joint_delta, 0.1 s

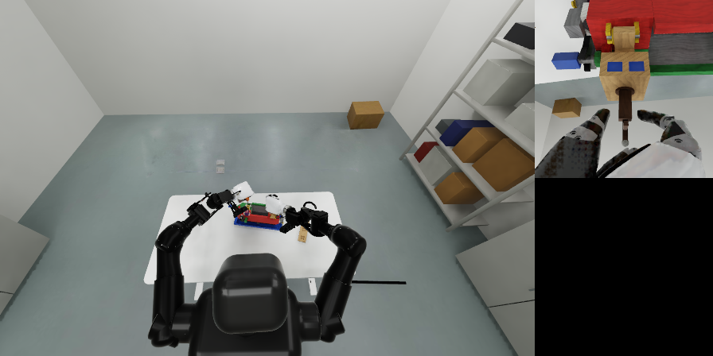R joints 106 -29 -34 81 -129 -13 1, 532 -117 193, 62 -13 -78, 20 98 0, 28, tips -1 124 193, 0 172 211, -15 121 160, -37 126 155, -59 132 151. L joints -94 14 6 -48 103 -10 -18, 569 34 208, 24 -7 -97, 53 -83 19, 15, tips 6 110 200, 7 160 212, 18 115 159, 40 119 155, 62 123 151. Camera -51 -45 1141, 63 -3 -77, -3 -100 2

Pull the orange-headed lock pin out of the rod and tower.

R519486504516508509510506t500501500i500499500 L500500500500500500500485t500500500i500500500
